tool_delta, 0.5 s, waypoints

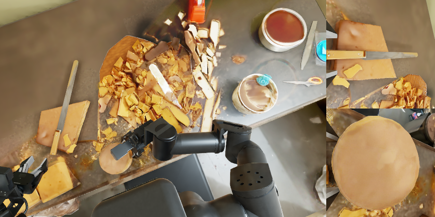R -150 981 -20, -41 86 -29, -60 -1 80, 69. L -483 861 -68, 10 71 70, 99 0 -14, 49. Camera 1017, 0 99 16, 100 0 0

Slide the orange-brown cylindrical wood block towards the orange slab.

R555498533500500500501 L500500500500500500501
